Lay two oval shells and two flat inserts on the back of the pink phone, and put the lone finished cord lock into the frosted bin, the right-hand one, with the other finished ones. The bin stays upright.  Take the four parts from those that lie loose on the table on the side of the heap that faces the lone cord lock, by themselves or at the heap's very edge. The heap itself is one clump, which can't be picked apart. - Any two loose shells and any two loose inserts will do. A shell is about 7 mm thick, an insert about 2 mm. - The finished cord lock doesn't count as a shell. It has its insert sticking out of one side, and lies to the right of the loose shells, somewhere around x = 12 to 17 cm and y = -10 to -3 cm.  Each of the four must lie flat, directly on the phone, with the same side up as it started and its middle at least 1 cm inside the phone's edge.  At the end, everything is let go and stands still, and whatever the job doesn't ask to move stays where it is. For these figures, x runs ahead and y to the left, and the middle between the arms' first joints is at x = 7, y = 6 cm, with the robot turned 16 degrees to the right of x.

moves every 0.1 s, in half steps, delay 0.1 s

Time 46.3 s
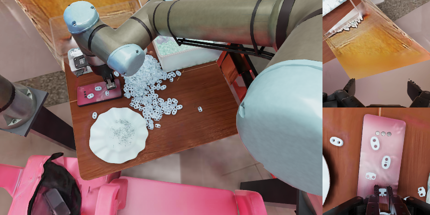C568 R454668344500600500466500594015 L387561415512589544403500525088

R498502501501500502510
R498500501500500500510
hold
R498496501
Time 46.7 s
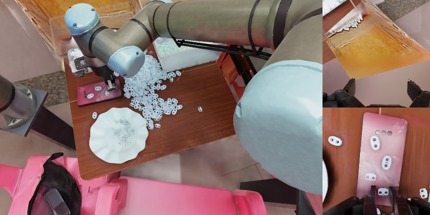C568 R454669344500600500466501594025 L387561415512589544403500525088

hold
hold
R498486501
R500474500
R501444502
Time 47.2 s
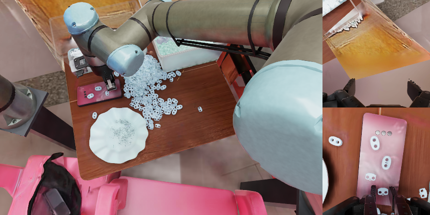C568 R454668344501600499466501594025 L387561415512589544403500525088

R504420503
R512390506501500502540
R520374508501500502540
R523378511501500502540
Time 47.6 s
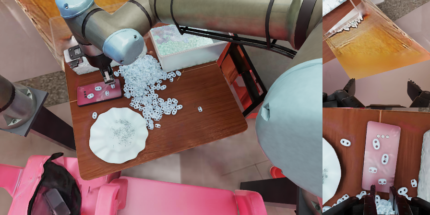C568 R456654344501600499466501594033 L387561415512589544403500525088

R523396511501500502540
R518430509500500500537
R512450507500500500525
R504476505500500500512
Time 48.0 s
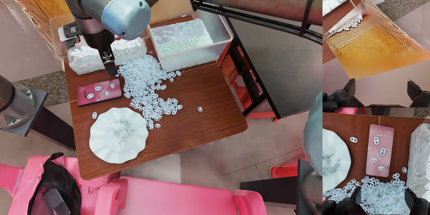C568 R460637346501600499466501594081 L387561415512589544403500525088

R503486501
R500494500
R500496500
hold
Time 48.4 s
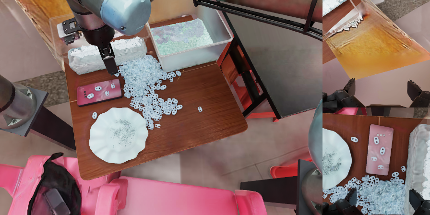C568 R460635346501600499466501594088 L387561415512589544403500525088

hold
hold
hold
hold
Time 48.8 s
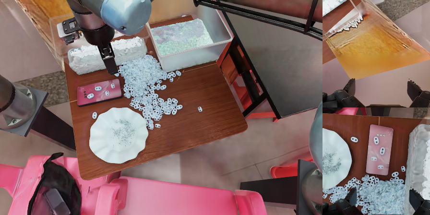C568 R460635346500600500466501594088 L387561415512589544403500525088

hold
hold
hold
hold
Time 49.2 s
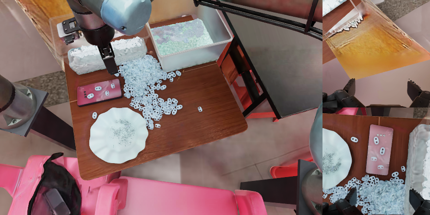C568 R460635346500600500466501594088 L387561415512589544403500525088

hold
hold
hold
hold
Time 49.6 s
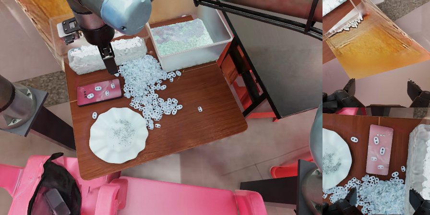C568 R460635346500600500466501594088 L387561415512589544403500525088

done
